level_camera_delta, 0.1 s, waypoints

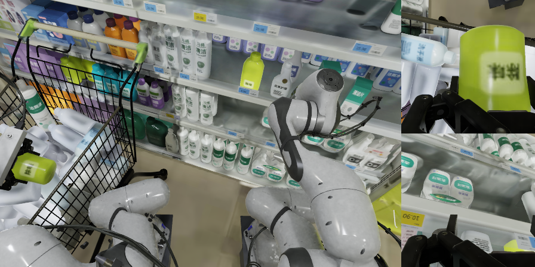R 334 738 655, 1 88 47, -100 1 2, 88. L -498 656 365, 18 95 28, -24 31 -92, 80. Camera 1141, 0 80 60, 100 0 0

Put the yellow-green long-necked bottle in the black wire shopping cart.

L472507473493496493461
